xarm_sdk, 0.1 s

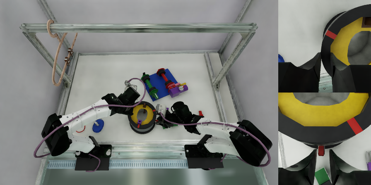R 166 -61 65, 23 84 -50, 96 -26 0, 26. L 209 98 131, 48 -14 -87, -26 -97 2, 17. Camera -167 16 969, 51 3 -86, -1 -100 -4
right.set_servo_cartesian([166.1, -60.7, 65.2, -179.5, -59.9, 74.3])
right.set_gripper_position(247)
left.set_servo_cartesian([208.6, 98.0, 130.9, 178.8, -29.9, -14.4])
left.set_gripper_position(163)

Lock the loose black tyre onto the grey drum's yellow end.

right.set_servo_cartesian([166.1, -60.7, 65.2, -179.7, -60.0, 74.4])
right.set_gripper_position(249)
left.set_servo_cartesian([208.5, 98.9, 130.8, 179.3, -29.8, -14.5])
left.set_gripper_position(30)
